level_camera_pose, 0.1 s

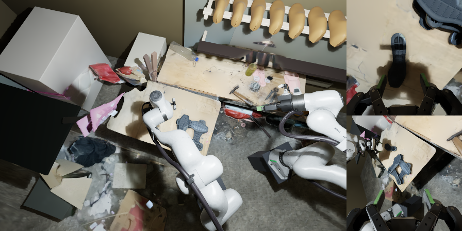R 508 957 264, -69 72 7, 70 64 32, 86. L -91 1218 313, 0 100 2, 17 2 -99, 74. Camera 1349, 0 98 22, 100 0 0
R627739316431572507570564532086 L477804328500600502517502401074

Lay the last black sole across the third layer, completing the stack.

R627739316431572507570564532085 L474804329500600500512500401074
